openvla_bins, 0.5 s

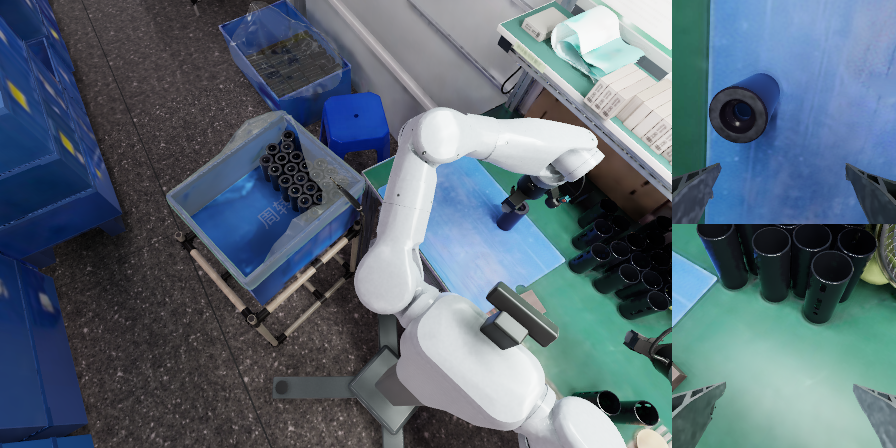R 699 267 838, 27 -8 96, 88 42 -21, 78. L 479 -66 1015, -1 32 95, -78 58 -21, 78. Camera 1055, 0 -44 -90

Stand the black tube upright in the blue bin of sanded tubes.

128 128 128 128 128 128 255 172 148 127 168 110 181 255
